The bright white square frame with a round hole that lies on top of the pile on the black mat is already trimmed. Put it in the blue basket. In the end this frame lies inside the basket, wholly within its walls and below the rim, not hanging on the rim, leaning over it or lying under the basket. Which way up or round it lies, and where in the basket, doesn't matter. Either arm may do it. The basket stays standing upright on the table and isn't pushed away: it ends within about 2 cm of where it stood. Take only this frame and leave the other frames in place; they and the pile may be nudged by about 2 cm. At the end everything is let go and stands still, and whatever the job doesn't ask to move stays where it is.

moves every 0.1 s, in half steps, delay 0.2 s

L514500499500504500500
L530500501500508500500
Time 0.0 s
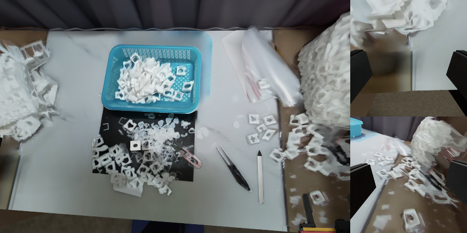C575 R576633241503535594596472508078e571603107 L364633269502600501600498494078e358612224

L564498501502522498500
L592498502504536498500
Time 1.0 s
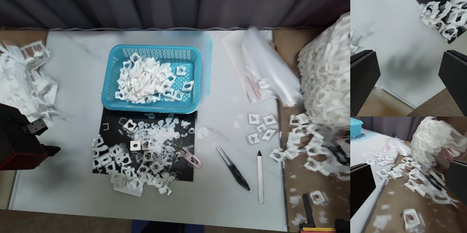C575 R576633241503535594596472508078e571603107 L411635270509600503562497421060e372608229

L610522501506560498500
L614528503506554498500
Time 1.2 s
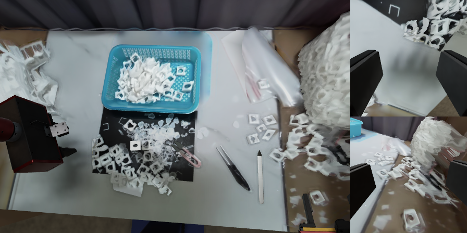C575 R576633241503535594596472508078e571603107 L422637270512599502540497408055e376606231

L602536501502538498500
L590540502502524500500
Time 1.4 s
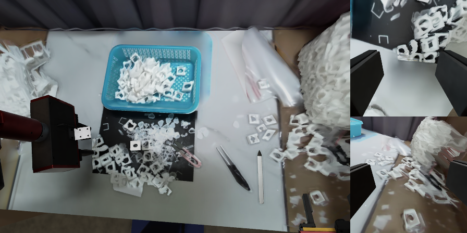C575 R576633241503535594596472508078e571603107 L435640270514599502518499402054e380602233

L560532499502512500500
L532522499
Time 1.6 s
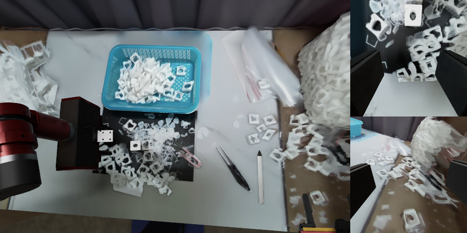C575 R576633241503535594596472508078e571603107 L446644271514599501506500400053e385600234

L514512499
Le512504491
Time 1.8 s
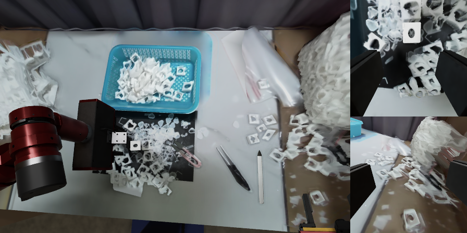C575 R576633241503535594596472508078e571603107 L451647271515599501503501400053e389598233

Le510504492
hold
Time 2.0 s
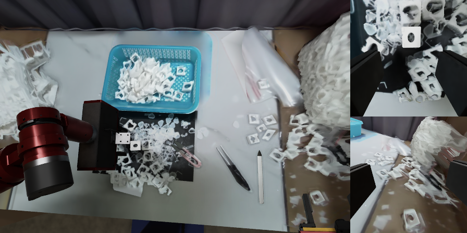C575 R576633241503535594596472508078e571603107 L452648271514599501503501400053e390598233

hold
hold
